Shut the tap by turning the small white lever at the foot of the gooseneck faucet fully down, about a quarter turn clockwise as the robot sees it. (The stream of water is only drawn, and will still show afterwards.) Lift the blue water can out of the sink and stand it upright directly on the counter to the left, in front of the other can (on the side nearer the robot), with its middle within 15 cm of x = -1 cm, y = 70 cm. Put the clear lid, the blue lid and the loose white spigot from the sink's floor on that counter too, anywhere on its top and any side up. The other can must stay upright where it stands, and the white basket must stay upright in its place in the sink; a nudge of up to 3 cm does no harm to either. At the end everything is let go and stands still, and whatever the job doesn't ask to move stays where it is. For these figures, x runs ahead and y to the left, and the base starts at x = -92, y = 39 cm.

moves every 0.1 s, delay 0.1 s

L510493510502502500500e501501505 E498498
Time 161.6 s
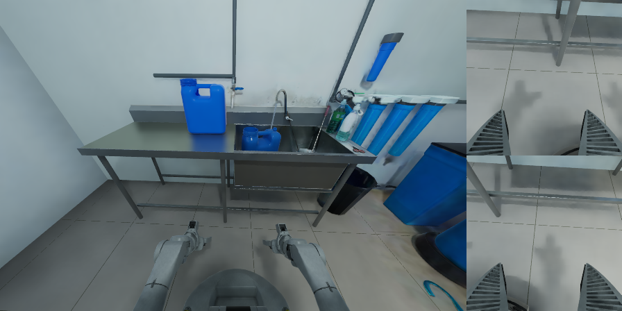C533 R562721343497588547600501503119e552610229 L452716346502588548600498499119e439611231 E500533

L537472538507508498500e505502518
L573441573513515497500e509503537
L604407597520522497500e513501554
L567433564514514498500e509500536
L576416562516516499500e511496542
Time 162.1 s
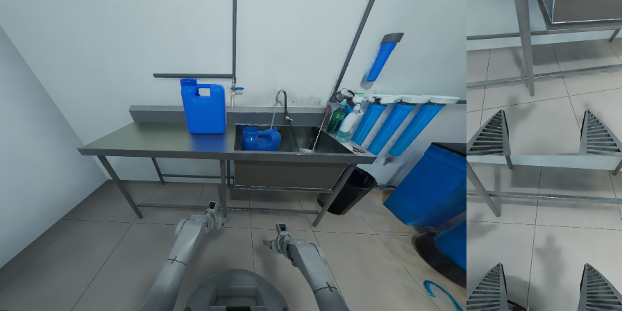C533 R562721343497588547600501503119e552610229 L483693371518577561597496476119e442611244 E500533

L619376568523526501500e517491560
L585403550518518499500e512492544
L580398535519518501500e512487545
L614370521525526505500e518479557
L578401515518518502500e513484542
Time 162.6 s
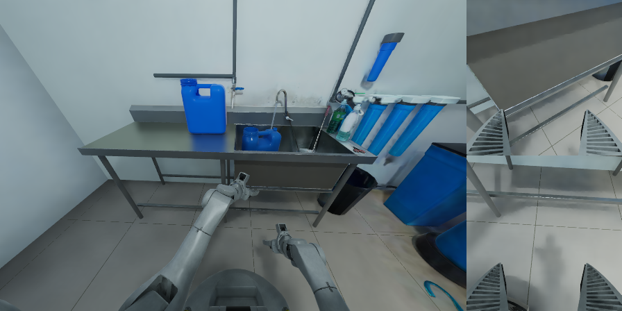C533 R562721343497588547600501503119e552610229 L532645392543556571581511442119e448607265 E500533

L565410503518516503500e512481538
L584401484522521507500e516475543
L586396474523522507500e517471544
L558423477518515506500e512475534
L532455485512509504500e507484520
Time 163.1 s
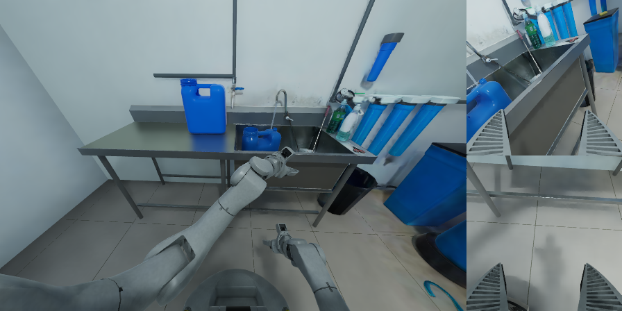C533 R562721343497588547600501503119e552610229 L574598385564537567554541426119e456597286 E500533

L510480496505503502500e502493509
L501493501
L500497502
L500498501
hold
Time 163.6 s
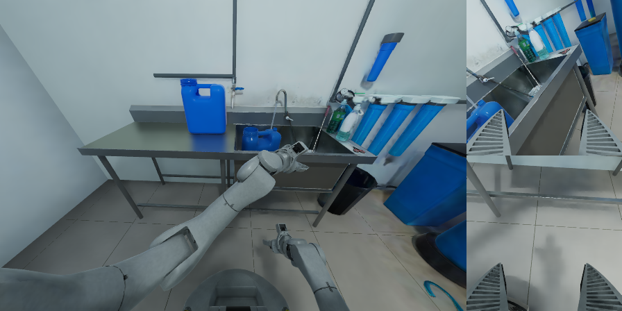C533 R562721343497588547600501503119e553610229 L579590382567534566548547426119e458593290 E500533

hold
R513496504501499498500e504501501
R548481515504498492500e516502501
R594456529507497482500e532503502
R628426540510494474500e547502503
R584448526506496483500e532501502
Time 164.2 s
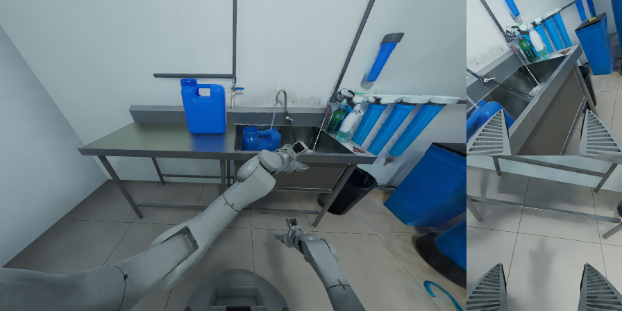C533 R587708352510584554599485506119e560611229 L579590382567534566548548427119e458593290 E500533

R588428528507496480500e538498503
R616381539510493471500e553493505
R586408529508495478500e539494504
R567398525508495478500e540490505
R577354528510494470500e551484507
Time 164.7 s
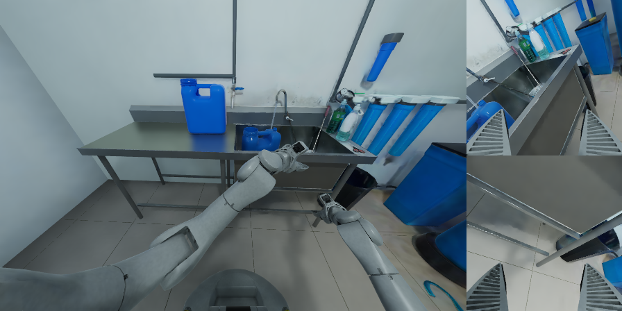C533 R634665367534567567585448510119e581609231 L579590382567534566549548427119e458593290 E500533

R554391519507497478500e537487507
R531399514506497481500e533485507
R530376513508496477500e537481508
R523373511509497477500e535480508
R506424506505498486500e521487505
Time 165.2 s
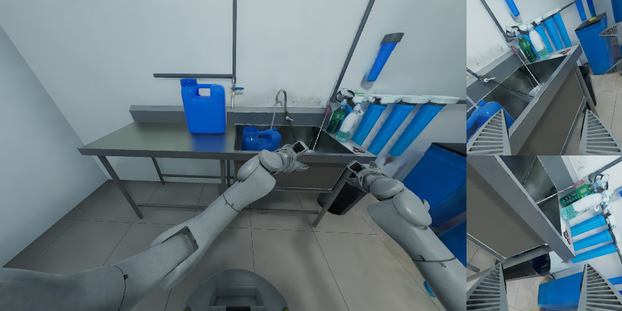C533 R659603376551538577555417505119e599602234 L579590382567534566549548427119e458593290 E500533

R502468502503499494500e509494502
R502491500
hold
hold
hold
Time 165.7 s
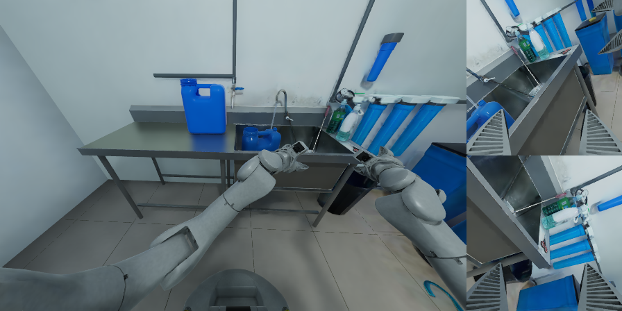C533 R660589377553530579548412502119e604599235 L579590382567534566549548427119e458593290 E500533

hold
B504497504
B507493507
B510490509
B513487511
B515485511
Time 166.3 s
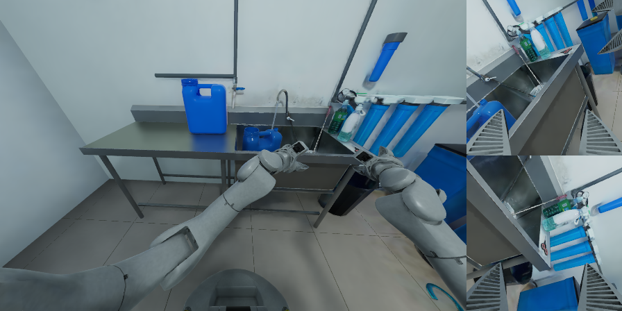C533 R660589378553530579548412502119e605599236 L579590383566534566549548427119e458593291 E500533

B516484511
B516484511
B516484512
B516484512
B516484512
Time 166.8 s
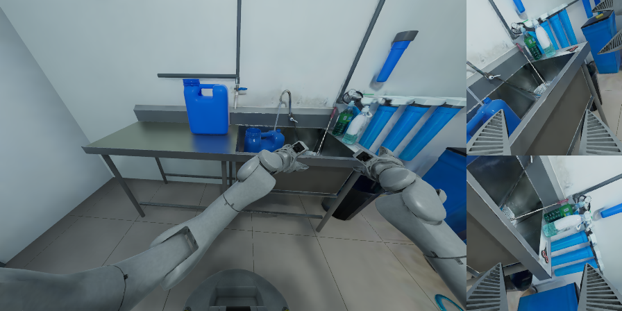C534 R657584375553530579548412502119e600594233 L576585381567534566548548427119e454588289 E500533

B516484511
B516484511
B516484511
B516484511
B516484511
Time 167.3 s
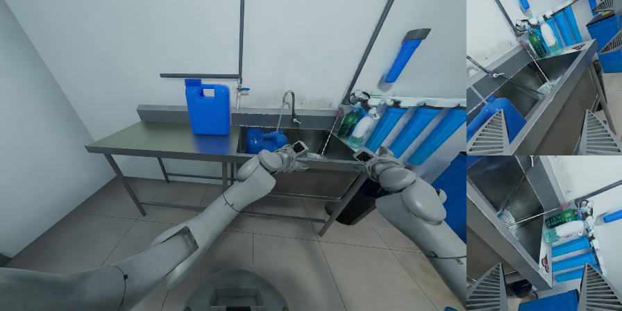C533 R656586379553530579548412502119e600595237 L575587384567534566548548427119e454589292 E500533

B516484511
B516484511
B516484512
B515484512
B515484512
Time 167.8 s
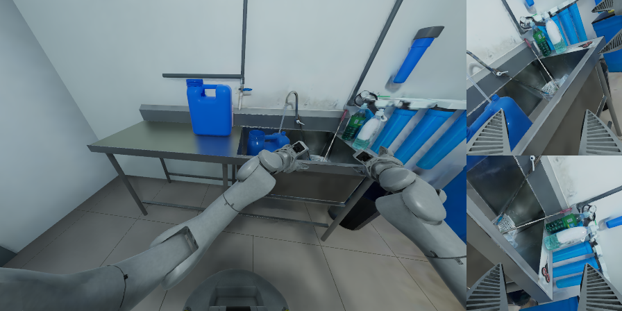C533 R661587381553530579548412502119e606597239 L580588386566534566549548427119e459590294 E500533

B515484511
B516484511
B516484511
B516484511
B516484511
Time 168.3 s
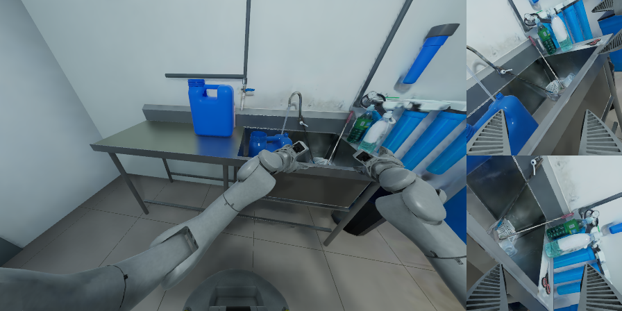C533 R661587379553530579548412502119e606597237 L580588384566534567549548427119e459591291 E500533

B516484512
B516484512
B516484512
B516484512
B515484511
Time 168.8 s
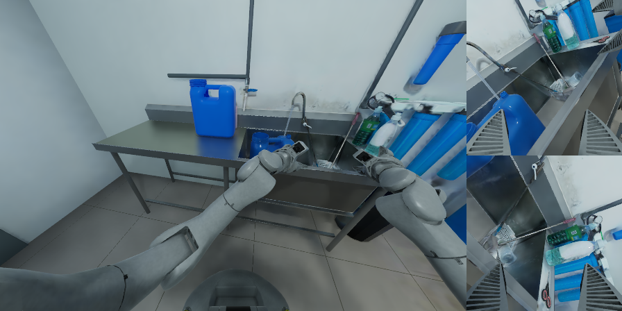C533 R661581378553530579548412502119e605590236 L580581384567534566549548427119e458584292 E500533

B515484511
B515484511
B516484511
B516484511
B516484512
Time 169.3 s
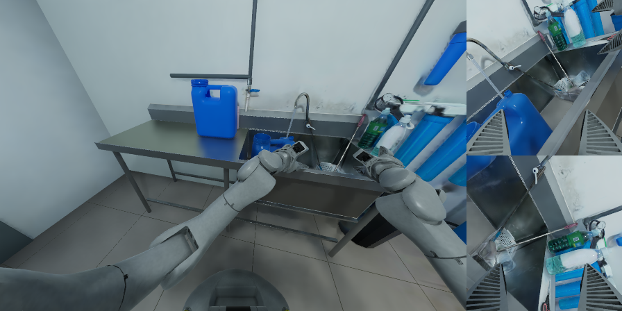C533 R660583375554530579548412501119e602592233 L579583381567534566548548426119e457586290 E500533

B516484512
B516483512
B516483511
B515483511
B515484511
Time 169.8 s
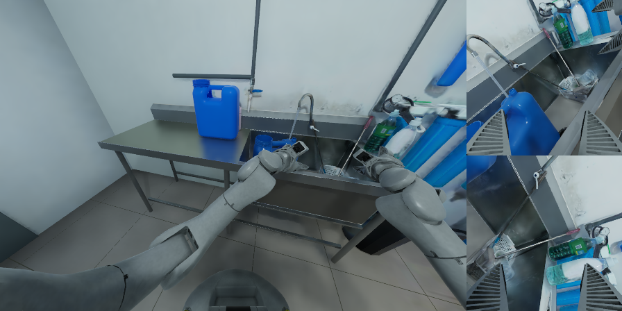C533 R661591382553530579548412502119e605600240 L580592387567534566549548427119e458594295 E500533

B515484511
B515484511
B516484511
B516484512
B516484512
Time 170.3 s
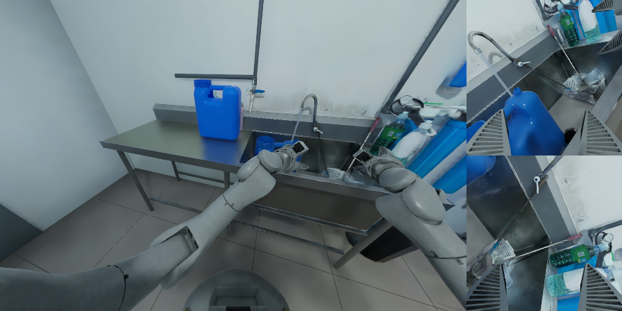C534 R662586376552530580548412502119e608595234 L581587381566534567549548427119e461589287 E500533

B516484512
B516484511
B515484511
B515483511
B515483511
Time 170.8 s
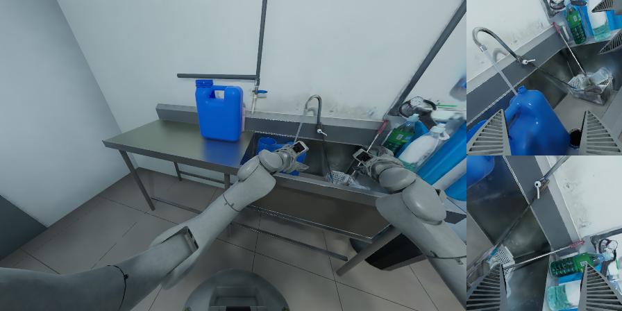C533 R660588379553530579548412502119e604597237 L579589384566534566549548427119e457591292 E500533

B515483512
B516484512
B516484512
B516484511
B516484511
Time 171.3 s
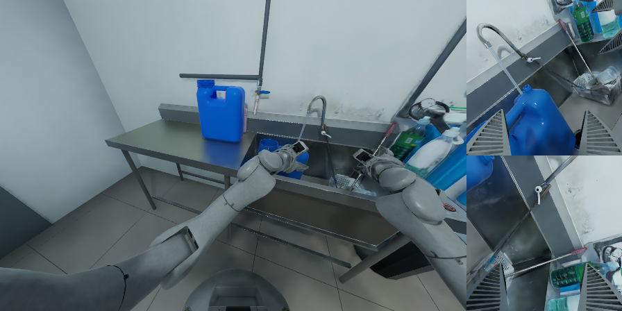C533 R662584378554530579548412501119e605594236 L581585384567534566548548426119e459588293 E500533

B515484511
B515484511
B515484511
B515483511
B515483512
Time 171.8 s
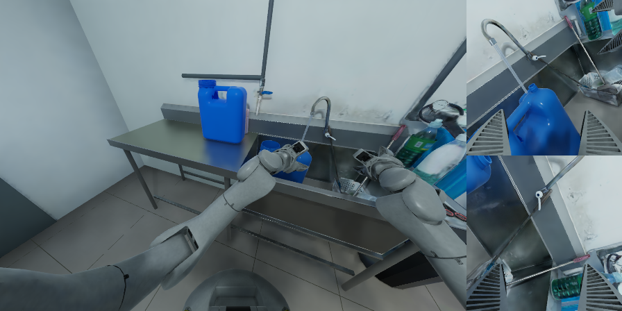C533 R660586381554530579548412501119e602596239 L579587387567534566548548426119e456589296 E500533

B516483512
B516483512
B516484511
B515484511
B515484511
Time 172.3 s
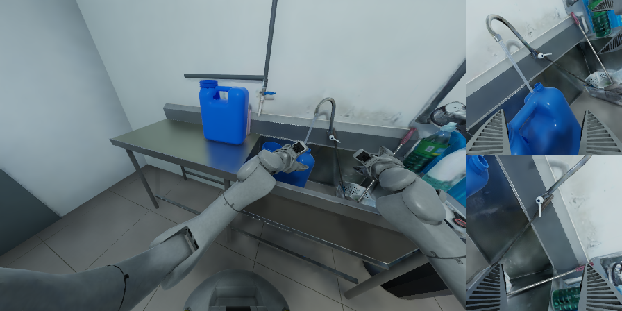C534 R661589377553530579548412502119e605598235 L580590382566534566549548427119e458592290 E500533

B515484511
B515484511
B515483511
B515483511
B515483512
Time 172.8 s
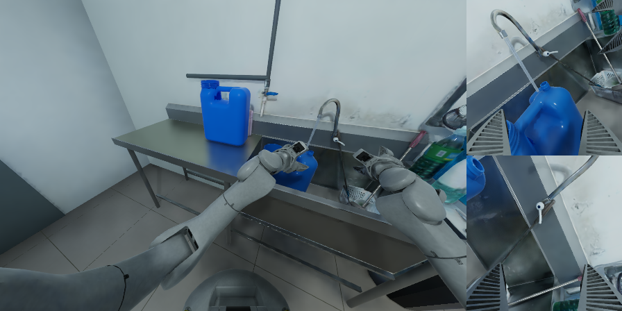C533 R664584379553530579548412502119e608593237 L583585384567534566549548427119e461587292 E500533

B516483512
B516484512
B516484511
B515484511
B515484511
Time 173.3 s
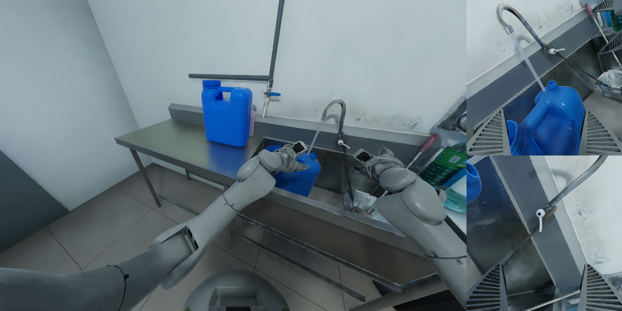C534 R657589375554530578548412501119e599598234 L576590382568534565547548426119e453592292 E500533

B515484511
B515483512
B515483512
B515483512
B515483511
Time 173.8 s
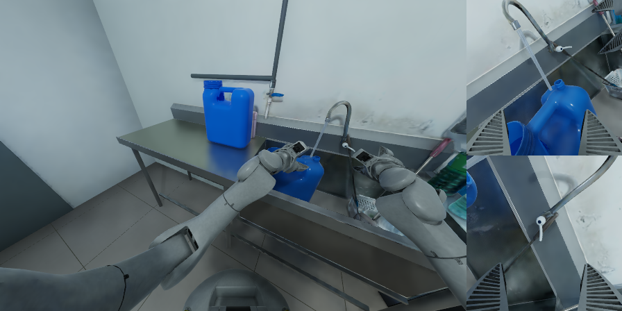C533 R660586378553530579548412502119e604595236 L579587383567534566548548427119e458589292 E500533

B515484511
B515484511
B515484511
B515484511
B515483511
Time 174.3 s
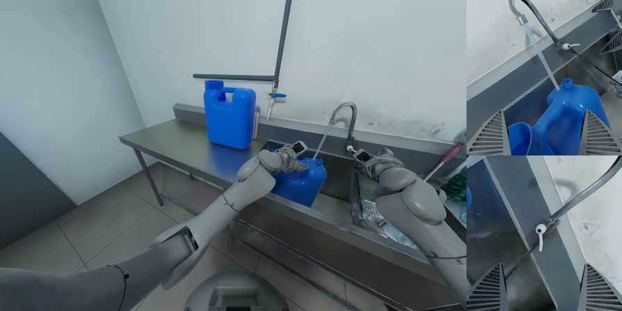C533 R661587378554530579548412501119e604597236 L580588384567534566548548426119e458591293 E500533

B516483512
B516483512
B516483512
B512487508
B508491504
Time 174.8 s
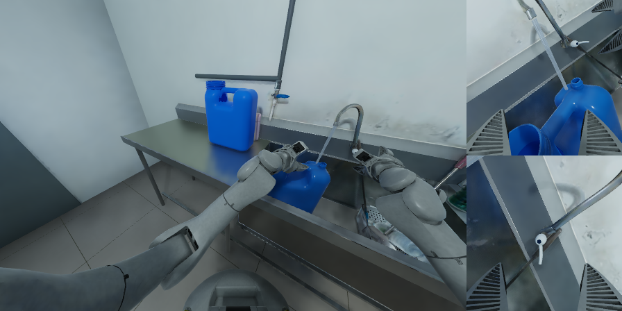C534 R661589379553530579548412502119e605598236 L580590384567534566548548427119e459592292 E500533

B505494502
hold
hold
hold
hold
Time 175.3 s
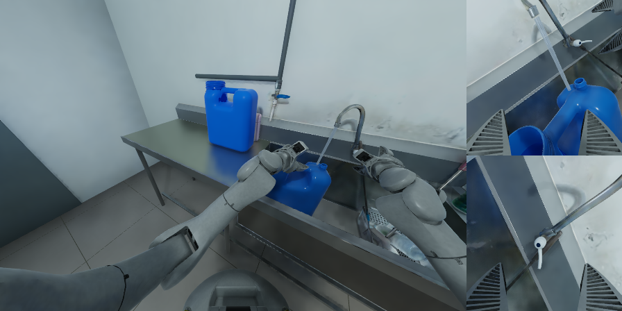C533 R660584380552530580548412502119e605594237 L579585384566534567549548427119e458588292 E500533

hold
R503503504499500500460 L500500500500500500460
R507506508499500500460 L500500500500500500460
R508507511500499500460 L500500500500500500472
R507508512500499500460
R508508511500500501468
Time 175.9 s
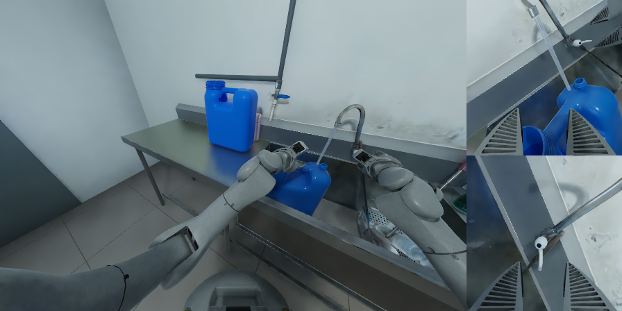C533 R663586382552531580547412503054e605594239 L579585384566534567549548427072e458588292 E500533

R508508511500500501491
R508508511
R506507509
R505506510500500500493
R506506512500500500493
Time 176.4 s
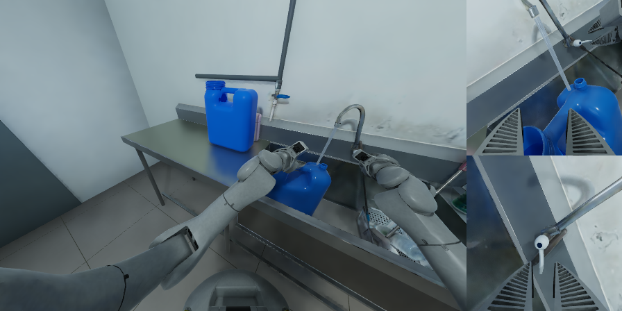C533 R667589387552531580547412503031e605594243 L579585384566534567549548427071e458588292 E500533

R507505513
R507505513
R507504513
R507504513
R507504514
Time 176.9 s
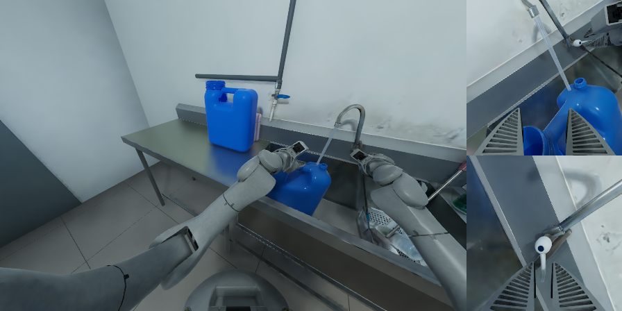C533 R671592393552531579548412503025e604594248 L579585384566534567549548427071e458588292 E500533

R503505510504499508482
R499505505509499515482
R497506502510500517494
R496506502511501517500
R496505503511501518500
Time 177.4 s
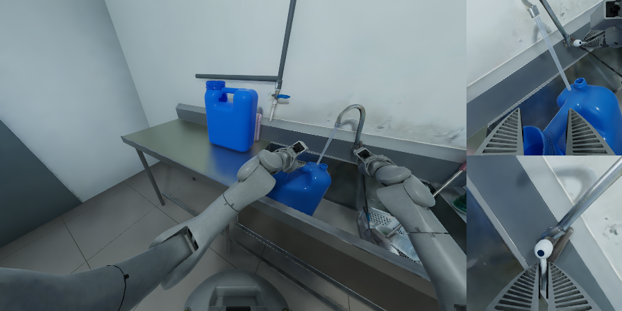C533 R671594396546531583564423494010e599597251 L579585384566534567549548427071e458588292 E500533

R495505504511500518500
R495505504511500518500
R495504504511500518500
R495504504511500518500
R494504504511500518500
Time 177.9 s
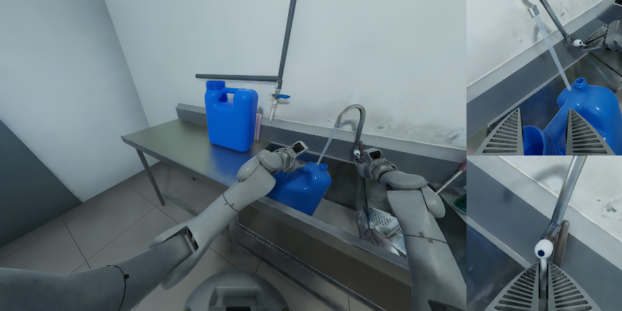C533 R668597398536528589584450482010e589601255 L579585384566534567549548427071e458588292 E500533

R494503505511500517500
R494503505511500517500
R494502505511500518500
R494502505511500518500
R494501505511500518500
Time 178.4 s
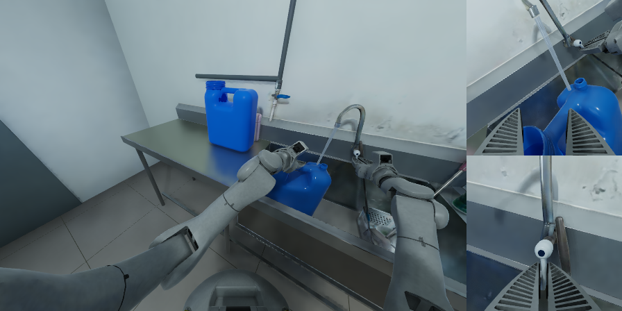C533 R665598400528521594595482475010e581602261 L579585384566534567549548427071e458588292 E500533

R494501505511500518500
R494500505511500518500
R493500505511500518500
R493499505511500518500
R494499505511500518500
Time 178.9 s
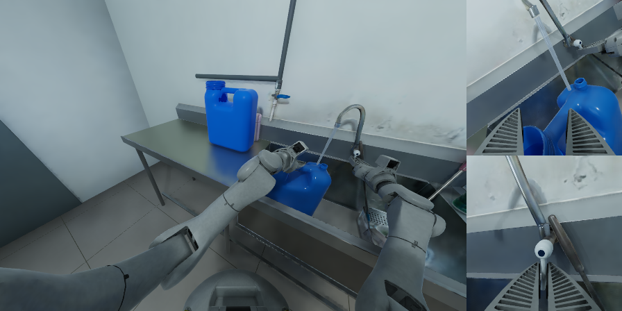C533 R662597401523510597595518475010e573602268 L579585384566534567549548427071e458588292 E500533

R494498505510500518500
R493498505510500518500
R495499504507500511524
R497500503502500503524
R498499502501499500515
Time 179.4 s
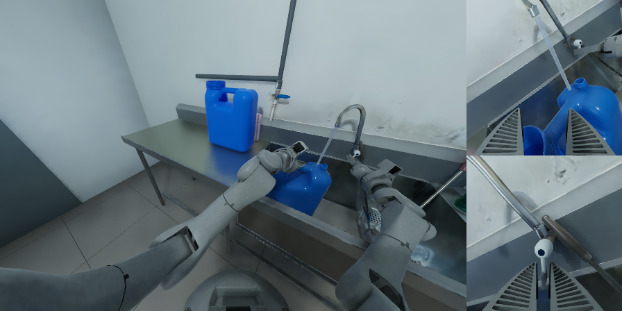C533 R660596403522502597587544479024e568600274 L579585384566534567549548427071e458588292 E500533

R499499502
hold
hold
hold
R498500494
R497500489
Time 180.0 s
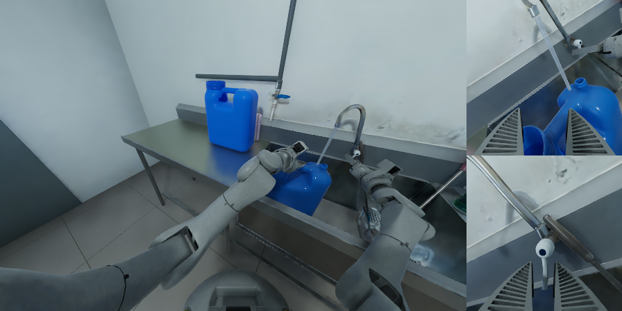C533 R659596403522501598587544480032e568600273 L579585384566534567549548427071e458588292 E500533

R496502487
R495503488
R495503489
R495503490
R496503491
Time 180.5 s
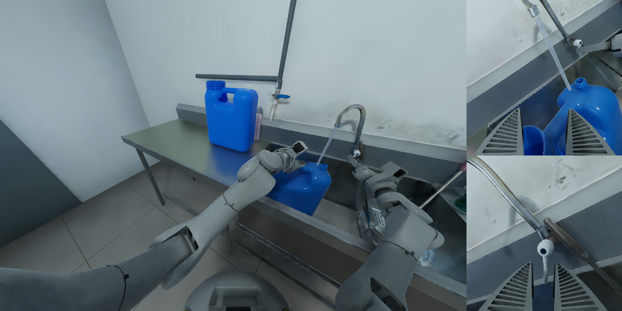C533 R658595398522501598588544480032e566602270 L579585384566534567549548427071e458588292 E500533

R497503491
R497502494
R498500497499500501540
R498498498499500501540
R499497498500500500540
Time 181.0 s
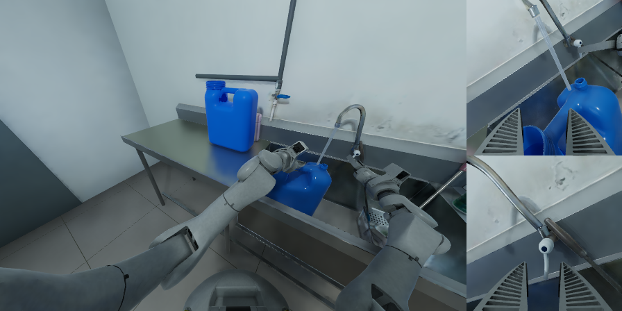C533 R657595395522501598587544480058e565602268 L579585384566534567549548427071e458588292 E500533

R499497498500500500540
R500497498500500500540
R500497498499500501524
R500498499499500501509
R500497499
